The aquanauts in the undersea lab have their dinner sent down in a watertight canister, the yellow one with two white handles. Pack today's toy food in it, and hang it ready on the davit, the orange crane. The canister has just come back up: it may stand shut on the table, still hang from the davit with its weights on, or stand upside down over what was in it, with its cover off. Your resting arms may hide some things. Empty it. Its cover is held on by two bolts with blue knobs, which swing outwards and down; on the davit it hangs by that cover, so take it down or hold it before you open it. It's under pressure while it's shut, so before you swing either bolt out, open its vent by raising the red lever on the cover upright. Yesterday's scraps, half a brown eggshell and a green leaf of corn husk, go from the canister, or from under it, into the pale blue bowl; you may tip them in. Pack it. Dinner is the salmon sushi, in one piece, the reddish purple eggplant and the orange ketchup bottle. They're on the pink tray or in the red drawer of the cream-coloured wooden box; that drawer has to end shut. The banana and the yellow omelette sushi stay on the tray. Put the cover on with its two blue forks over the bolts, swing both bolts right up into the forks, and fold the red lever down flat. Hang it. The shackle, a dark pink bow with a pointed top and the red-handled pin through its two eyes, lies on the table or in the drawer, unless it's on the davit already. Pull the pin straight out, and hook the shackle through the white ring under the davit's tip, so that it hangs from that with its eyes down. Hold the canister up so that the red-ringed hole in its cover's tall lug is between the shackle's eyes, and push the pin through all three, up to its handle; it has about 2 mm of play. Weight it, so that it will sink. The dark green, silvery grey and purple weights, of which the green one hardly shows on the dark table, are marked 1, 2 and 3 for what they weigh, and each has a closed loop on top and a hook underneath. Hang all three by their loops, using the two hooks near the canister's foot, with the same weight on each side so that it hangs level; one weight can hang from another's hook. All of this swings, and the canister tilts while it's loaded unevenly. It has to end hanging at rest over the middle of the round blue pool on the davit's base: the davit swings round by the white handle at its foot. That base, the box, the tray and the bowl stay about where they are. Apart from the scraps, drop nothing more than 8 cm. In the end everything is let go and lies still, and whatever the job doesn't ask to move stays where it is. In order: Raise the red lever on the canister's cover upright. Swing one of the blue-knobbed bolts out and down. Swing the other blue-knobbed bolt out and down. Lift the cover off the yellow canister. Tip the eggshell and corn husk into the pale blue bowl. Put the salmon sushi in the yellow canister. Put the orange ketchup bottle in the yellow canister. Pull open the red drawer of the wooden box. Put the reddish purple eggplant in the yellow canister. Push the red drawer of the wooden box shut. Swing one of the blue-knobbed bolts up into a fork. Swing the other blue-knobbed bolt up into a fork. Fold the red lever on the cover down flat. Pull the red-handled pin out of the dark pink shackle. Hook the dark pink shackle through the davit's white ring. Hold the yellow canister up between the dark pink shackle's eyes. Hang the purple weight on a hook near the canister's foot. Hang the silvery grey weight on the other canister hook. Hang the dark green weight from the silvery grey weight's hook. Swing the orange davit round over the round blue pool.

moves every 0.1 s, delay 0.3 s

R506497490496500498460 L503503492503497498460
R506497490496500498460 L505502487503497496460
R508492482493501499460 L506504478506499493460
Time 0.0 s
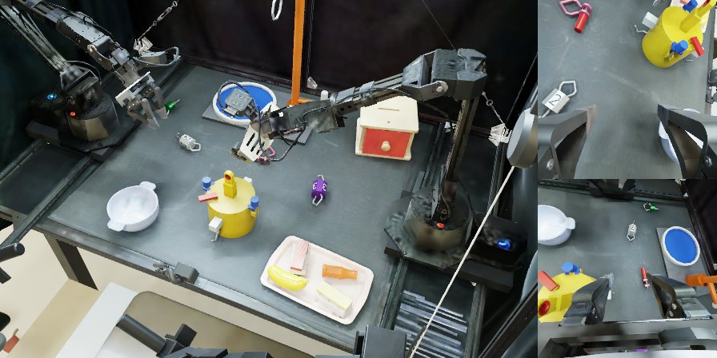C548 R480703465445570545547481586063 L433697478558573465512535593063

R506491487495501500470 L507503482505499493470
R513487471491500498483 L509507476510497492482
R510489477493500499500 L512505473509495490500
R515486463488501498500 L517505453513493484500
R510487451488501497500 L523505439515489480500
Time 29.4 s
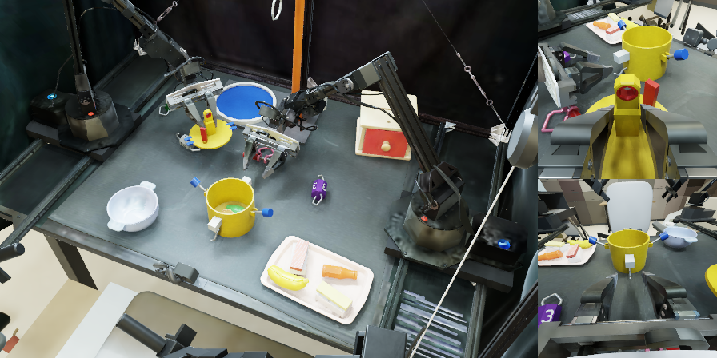C548 R489721456455523414412502547046 L462709486542539418590498544024

R499489501 L496508501498499504490
R499489501 L496508500498500503490
R500489501 L496508500498500504490
R499489501 L497508500499500504490
R499489501 L496508500498499504490
R500489501 L496508500498499504490
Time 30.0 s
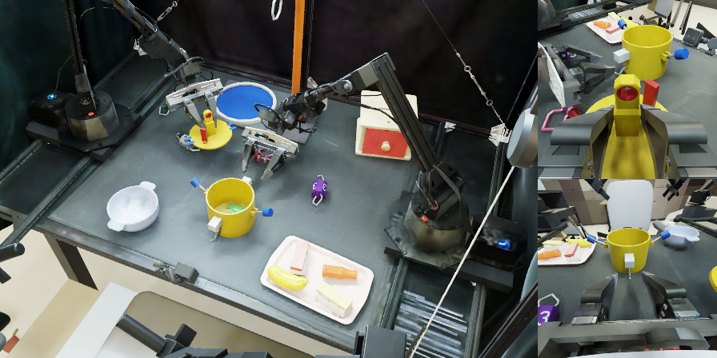C548 R488722455455523414412501547046 L462709486542539418589498545024

R499489501 L496507500499500503490
R499489501 L496508500499500504490
R499488501 L497508500499500504490
R500489501 L497508500499500504490
R494487494501501503500 L497508501499499503490
R490486488502501503500 L497508500498499503490
R489486486502500503500 L497508501498499504490
R491486486502500503500 L496507500498500504490
R493485489502501504500 L496508500499500504490
R494485491502501504500 L496508500499500504490
R494485492501501503500 L496508500499500504490
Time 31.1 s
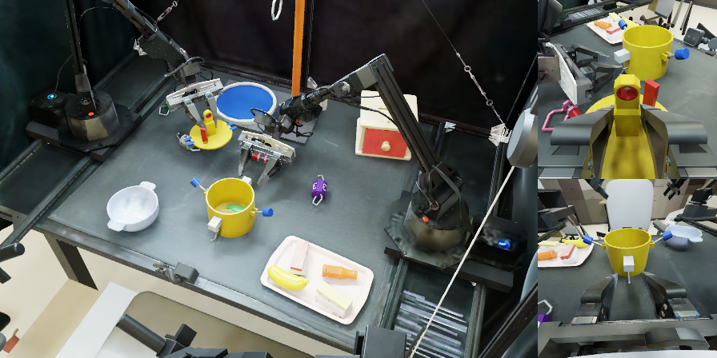C548 R486723452455524414412501547046 L462709486542539418589498545024

R496484495501501503500 L497508500498499504490
R496485494501501503500 L497508501499499504490
R496485494501501503500 L497507501498499504490
R495485493501500503500 L497508500498499504490
R496484495502500503500 L496508500499500504490
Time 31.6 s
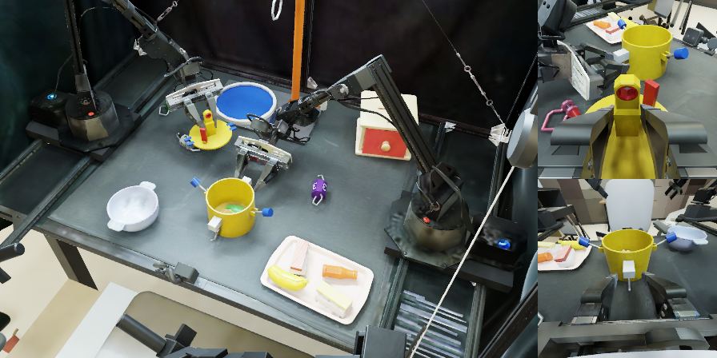C548 R483724448455524414412501547046 L462709486542539418589498545024

R497484497502500503500 L496508500499500504490
R498483499501501503500 L496508500499500504490
R499483500501501504500 L497508501498499504490
R499483500501501503500 L497508501498499504490
R499483500501500503500 L497507501498499504490
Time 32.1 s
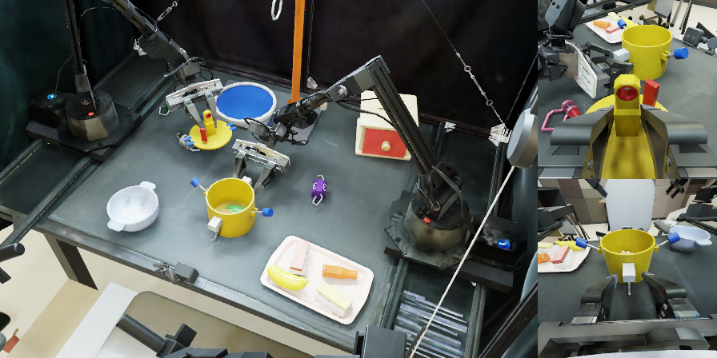C548 R482725446455524414412501547046 L462710486542539418589497545024

R499483501501501503500 L497507500498499504490
R499483501501501503500 L497507500498499503490
R499483501501501503500 L496508500498500504490
R500483500501500503500 L496508500499500504490
R500483500501500503500 L496508500499500504490
R499483501501501503500 L497508501499499504490
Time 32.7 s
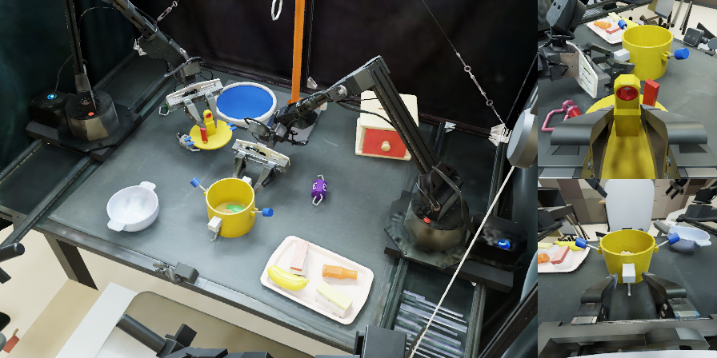C548 R482725446455524414412501547046 L462709486542539418589498545024

R499483501501501503500 L497508501499499504490
R499483500501500503500 L497508500498499504490
R499483500501500503500 L496508500498500504490
R500483501501501503500 L496507500498500504490
R500480501502501503500 L496508500499500504490
R501476500501500503500 L497508500499499504490
R500477500501500503500 L497507501499499504490
R501480500501500503500 L497507500498500503490
R500482500 L496507500498500503490
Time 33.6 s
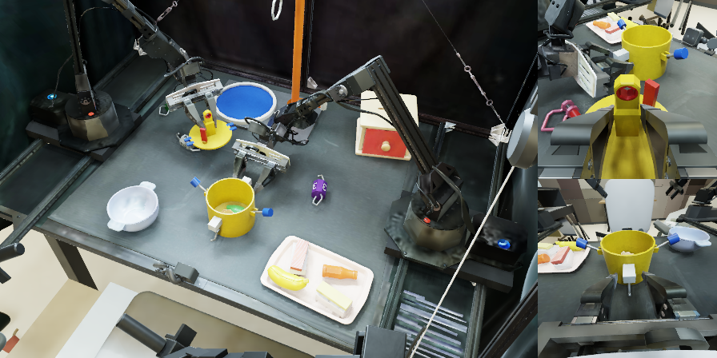C548 R482724446455524414412500547046 L462710486542539418589498545024

R501483501 L496507500498499504490
R501483500 L497507500499499504490
R501483500 L497508501499499504490
R500483501 L497507501499499503490
R501484500 L496507500498500503490
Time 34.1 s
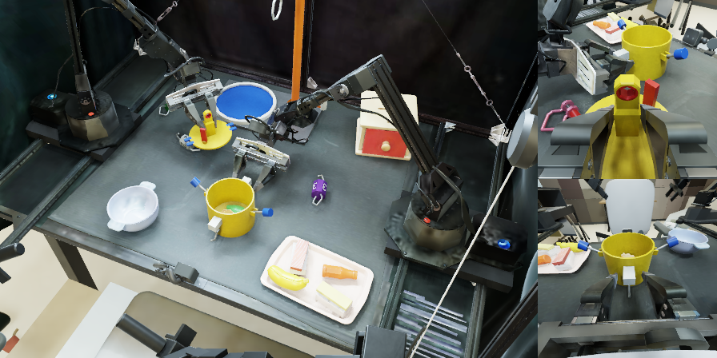C548 R482723446455524414411500546046 L462709486542539418589498545024

R500483501 L496507500498500504490
R500483501 L496507500498500504490
R501484501 L497507500499499504490
R500484501 L497508500499499504490
R500483501 L497507501498499503490
R500483501 L497507500498500503490
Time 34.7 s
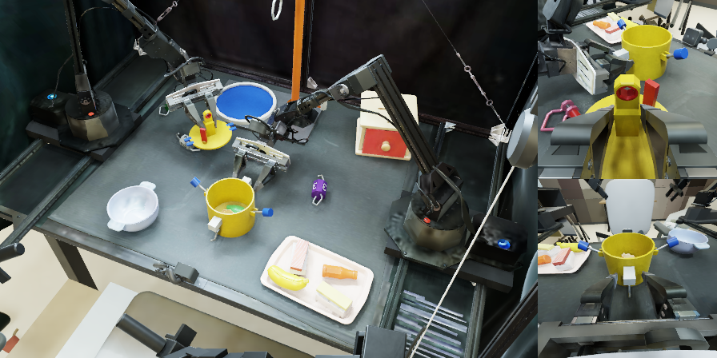C548 R482723446455524414411500546046 L462710486542539418589498545024

R501484500 L496507500498500504490
R500484501 L496508500499500504490
R500484501501501502460 L497508500499500504490
R501484500501501502460 L497508500499500504490
R500483501501501502468 L497507500499499503490
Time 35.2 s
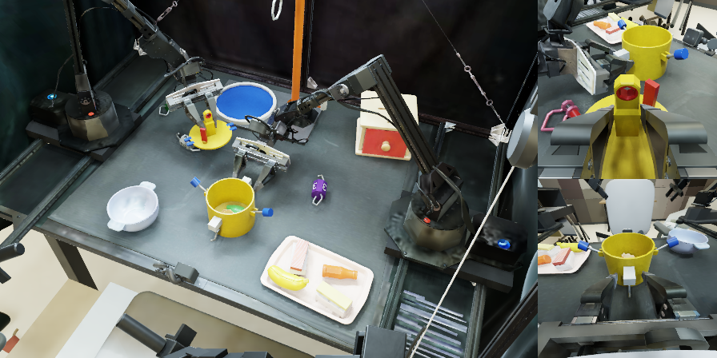C548 R482723446455524414411500546046 L462709486542539418589498545024

R500483501501501503481 L497507500499499503490
R500483501501501503481 L496507500498500504490
R500483501501501503481 L496507500499500504490
R500483501 L496507500499500504490
R500483501 L497507500499499503490
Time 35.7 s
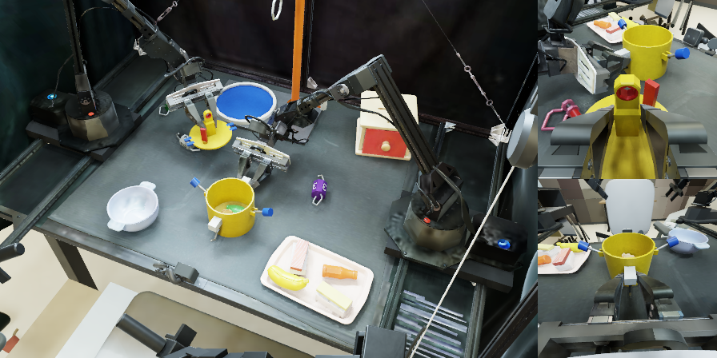C548 R482723446455524414412500547020 L462710486542539418589498545024

R500483501 L497507500499499503490
R500483501 L497507500499499503490
R500483501 L497507500498500503490
R500486502 L496507500498500503490
R499490502 L496507500499500503490
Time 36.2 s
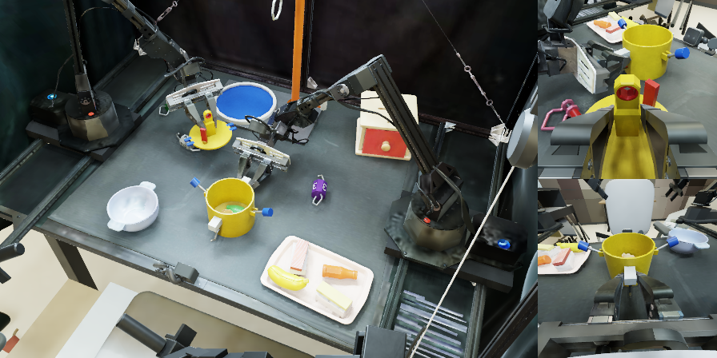C548 R482723446455524414412500547020 L462710486542539418589498545024

R500494501 L497507500499500504490
R500496501 L497508500499500504490
R500496501 L497508500499500504490
R499495501 L497507500499500503490
R499495501 L497507500499499503490
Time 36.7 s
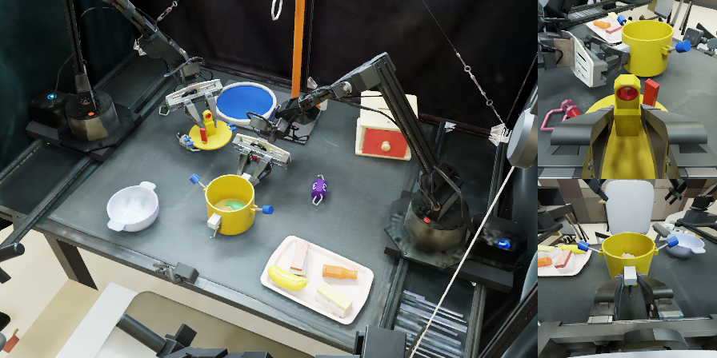C548 R482720445454524415412498547020 L462710486542539418589498545024

R500496501 L497507500499499503490
R500496501 L497507500498499504490
R500496501 L497507500499500503490
R500496501 L496507500498500504490
R499495501 L496507500498500504490
R499497502 L497507500499500503490
R500498501 L497507500499500503490
R500497501 L497507500499500504490
R500498501 L497508500499500504490
R500498502 L497507500499500503490
R500498501 L497507500499499503490
R500498501 L497507500499499503490
R500498501 L497507500499500503490
R500498501 L497507500499500503490
R500498501 L497506500499500503490
R500498501 L497507500498500503490
L497507500498500503490
L497507500499500503490
L497508501499500504490
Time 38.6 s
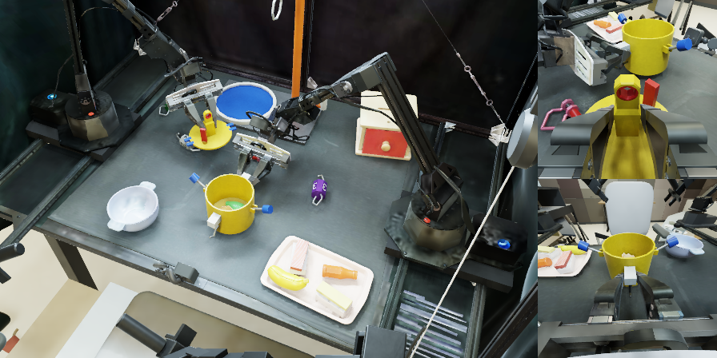C548 R482719445454524415412498547020 L462710486542539418589498545024

L497507501499499504490
R500488501 L497507501499499503490
R500475501 L497507500499500503490
R496465501501501500490 L498507501499499503490
R494463502502502501490 L497507500499499503490
R475467508509509507490 L498506500499499503490
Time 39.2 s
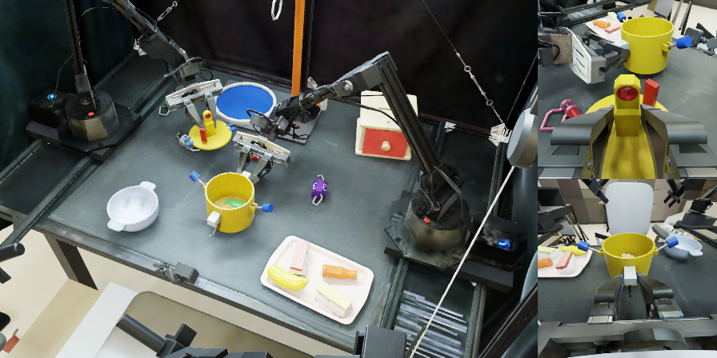C548 R482717446454524415412497547020 L462710486542539418589498545024

R459472512514514512490 L497506500499500503490
R441477517520520517490 L497506500498500503490
R430479517523522520490 L496506500498500503490
R424478520525524522490 L496507500499500503490
R424477521525525522490 L497507500499500503490
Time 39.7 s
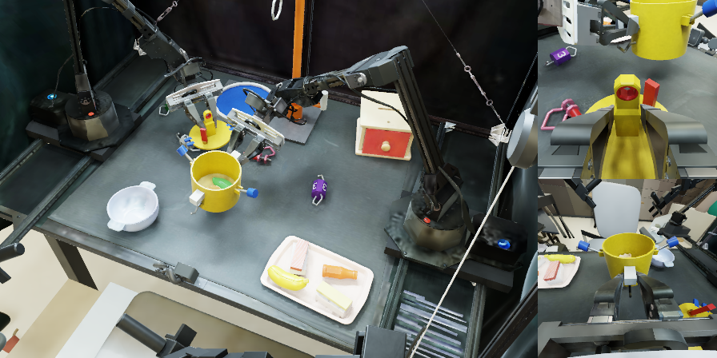C548 R474703450441528425419483557020 L462710486542539418589498545024

R424476523525526522490 L497507500499500503490
R425475522525526522490 L497507500499500504490
R432479519521523519490 L497507500499500504490
R440488517516521516490 L497507500499500503490
R459500511509514510490 L497507500499500503490
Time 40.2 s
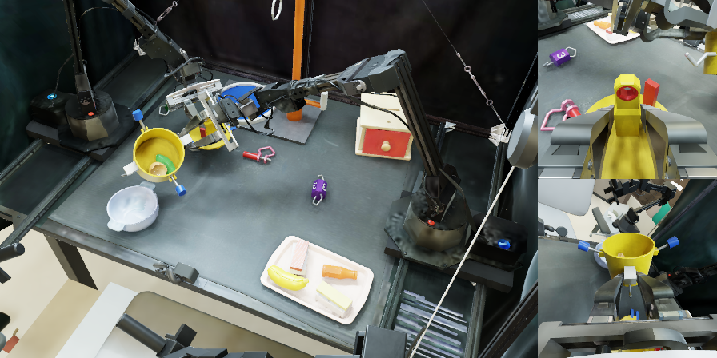C548 R443695460411526463456435562020 L462710486542539418589498545024

R475510506503508505490 L498507501499500503490
R487509502500503502490 L498507501499499503490
R493504501 L497507500499499503490
R494500499 L498507501499500503490
R495500498 L497507500499500503490
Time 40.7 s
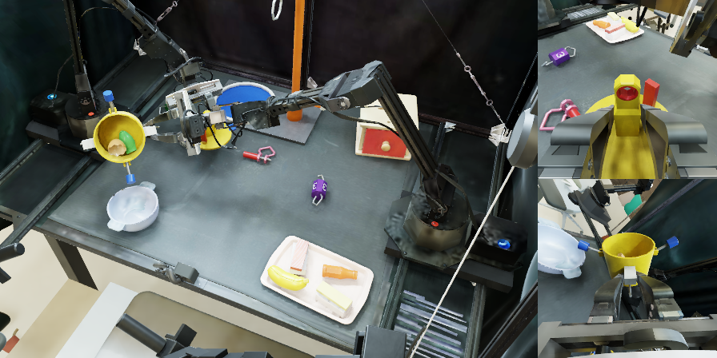C548 R425693465402513489483417554020 L462710486542539418589498545024

R495499498 L497507500499500503490
R495500498 L497507500499500503490
R495500497 L497507500499500503490
R495501498 L497507500499500503490
R495501497 L497507500499500503490
R495500498 L497506500499500503490
R495500498 L497507500499500503490
R495500498 L497507500499500503490
R495500498 L497506500499500503490
R495500491509500503490 L497506500499500503490
R496500484518500506490 L497507500499500503490
R499500477523500507490 L497507500499500503490
R502499473524499508490 L497507500499500503490
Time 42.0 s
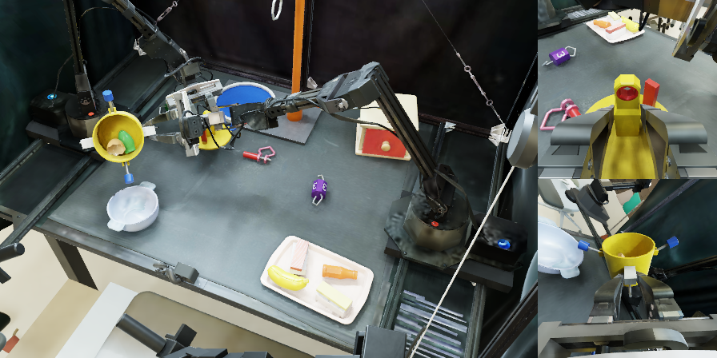C548 R424693466401512490484416552020 L462710486542539418589498545024

R503494475525499508490 L497507500499500503490
R504490477525500509490 L497507500499500503490
R505488481522500509490 L497506500498500503490
R505487483518500508490 L498506500499500503490
R505487484517499507490 L497507500499500503490
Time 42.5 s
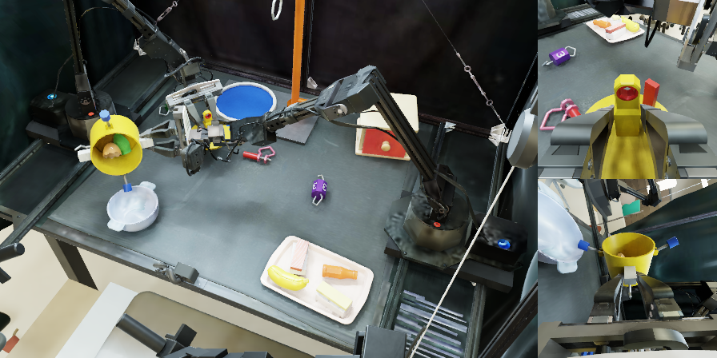C548 R424695458400505493494401515020 L462710486542539418589498545024

R505488484517499507490 L497507500499500503490
R505488484517499507490 L497507500499500503490
R505488484517499507490 L497507500499500503490
R504490484517499507490 L498507501499499503490
R504491484517499507490 L497507500499500503490
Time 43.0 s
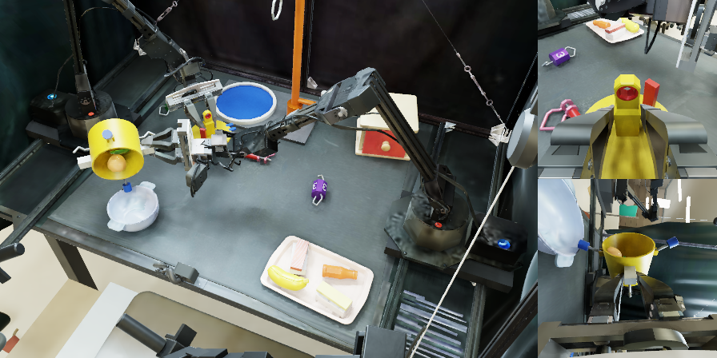C548 R425694452400498493503401484020 L462710486542539418589498545024

R504494485515499506490 L498506501
R504497486514499505490 L498506501
R504500486513499504490 L497506501499499503490
R504502487513499504490 L498505501
R504504487513499504490 L498505501
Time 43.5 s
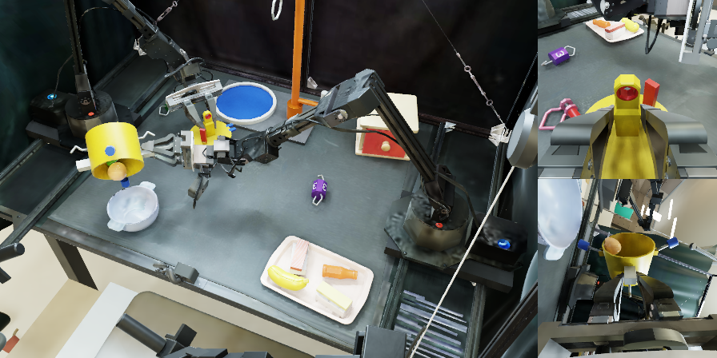C548 R426691448401490491513410459020 L461710486542539418589499545024

R504507487513499504490 L498505501
R504508487513499503490 L498504501
R504508486513499503490 L498504501
R504509487512499503490 L499504500
R504509486512499503490 L498504500
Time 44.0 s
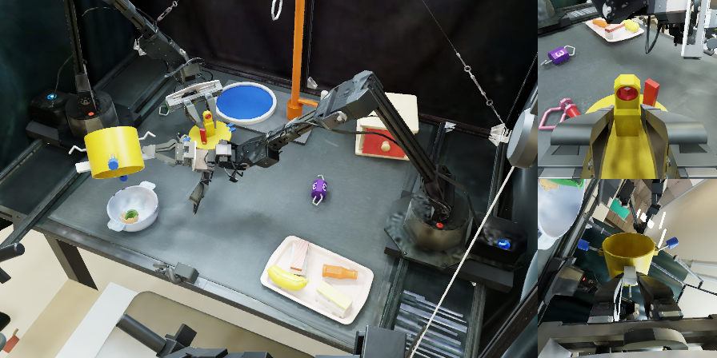C548 R428690444402484489519422440020 L461710486542539418589499545024

R503508489508499501490 L498504500
R502507492504499500490 L498505500
R501507494 L498504500
R502507495 L498504500
R501506495 L498505500
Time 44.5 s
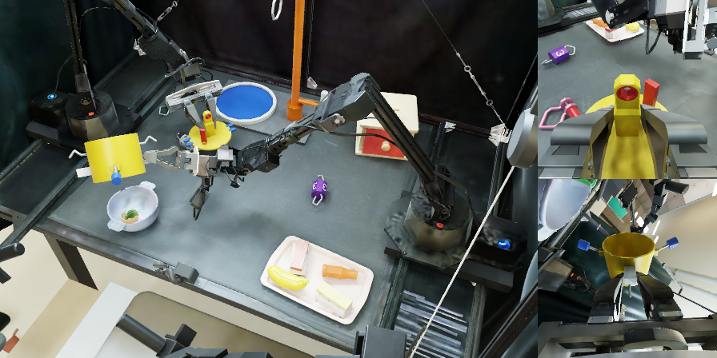C548 R428690441403481487523434428020 L461710486542539418589499545024

R501506495 L498504500
R501508495 L498504500
R501506495 L498504500
R501506495 L498504500
R501506495 L498504499
R501506495 L498504500
R501506495 L498504500
R502505495 L498504500
R501505496 L498504500
R501502498 L498504500
L498504500
L499503500
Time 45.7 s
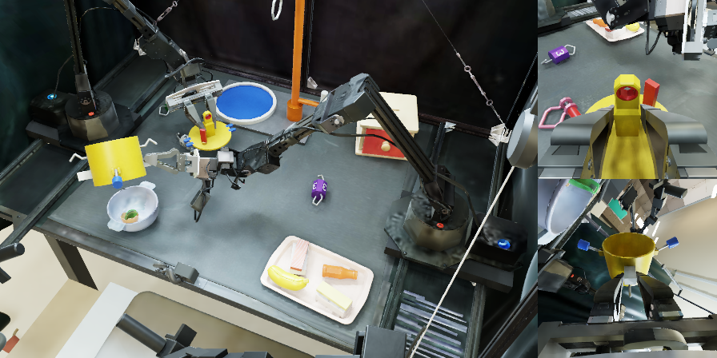C548 R429691440403482486523435428020 L461710486542539418589499545024

L499502500
hold
hold
hold
hold
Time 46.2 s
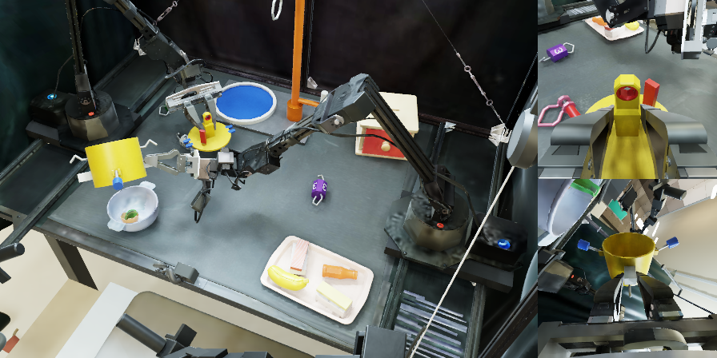C548 R429692440403482485523435428020 L461711486541539418589501545024

R498497506490500497490
R497492511481499494490
R499488517468500491490
R501479521462501491490
R514481517459504494490
R527490513459506496490
R544502503455508498490
R555509495451509499490
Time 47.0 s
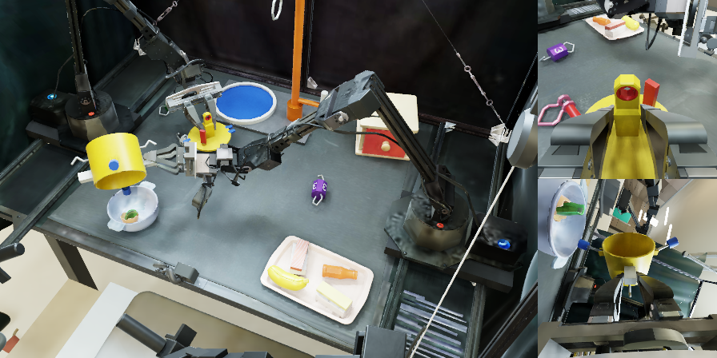C548 R428693442401490488514411456020 L461711486542539418589501545024

R560513487448509500490
R561515484448509500490
R562517486448509500490
R563519488449510500490
R563521488449510499490
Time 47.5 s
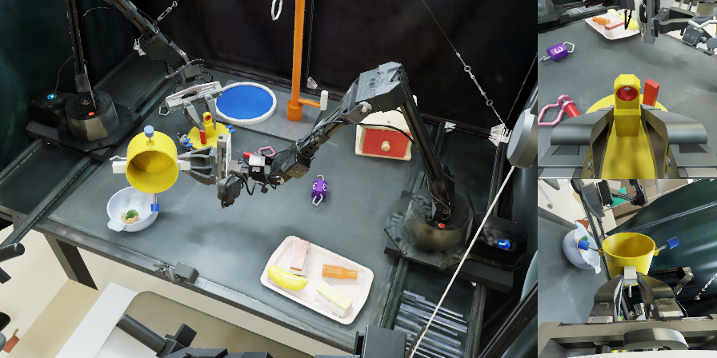C548 R450698442400496509507406533020 L461711486541539418589501545024

R564523486449509498490
R561522486451508498490
R557522487454508498490
R542521491467506499490
R529520493479503499490
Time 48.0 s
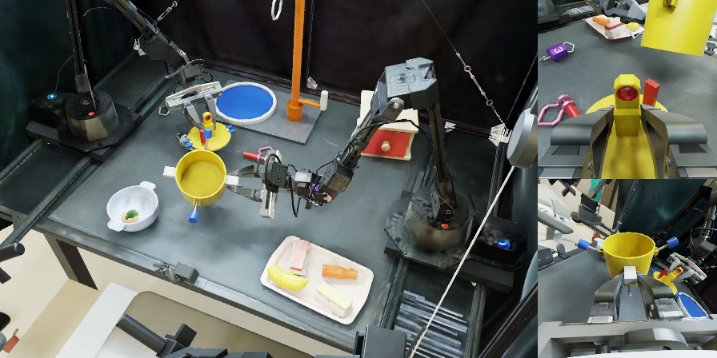C548 R477707437403511521515459590020 L461711486541539418589501545024

R516519496489501499490
R510522497494501498490
R506522498497500498490
R504522498
R503522499
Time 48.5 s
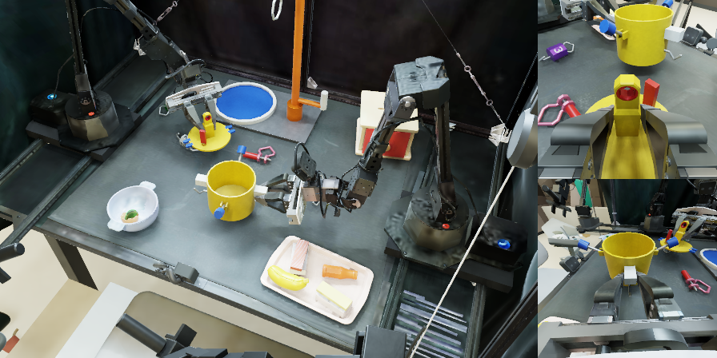C548 R491714434405519522522497597020 L461711486541539418589501545024

R502521500
R501515500
R500508500
R500505500
R500504500
